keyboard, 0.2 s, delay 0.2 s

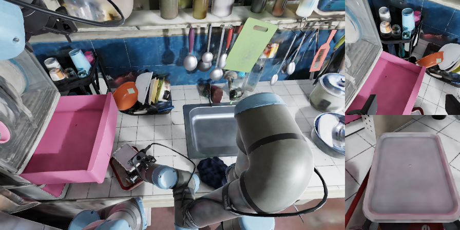R -196 834 363, -52 71 47, 67 0 74, 83. L -322 242 440, -27 82 51, 88 0 47, 88. Camera 934, -2 77 63, 100 2 0

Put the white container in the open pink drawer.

R> d16 r41 w51 e8 x41
